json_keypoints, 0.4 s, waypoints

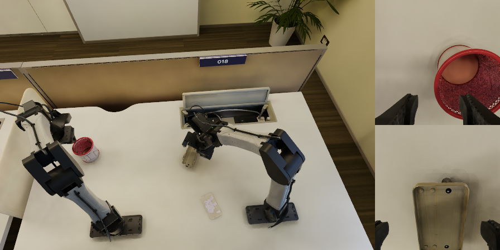R 285 -20 68, 16 35 -92, -41 -83 -38, 78. L 333 512 140, 19 -1 -98, -1 -100 1, 35. Camera -153 32 969, 53 -3 -84, -8 -100 -1
{"right": {"points": [265.3, -61.6, 178.3, 305.0, 20.5, 86.3, 264.6, -59.9, 48.8]}, "left": {"points": [309.6, 513.2, 257.9, 332.5, 484.0, 140.5, 333.1, 539.4, 139.9]}}

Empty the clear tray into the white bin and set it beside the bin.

{"right": {"points": [262.6, -60.8, 181.6, 301.6, 19.2, 87.4, 260.7, -62.6, 52.0]}, "left": {"points": [309.5, 512.9, 258.1, 332.2, 483.7, 140.6, 332.9, 539.3, 140.0]}}
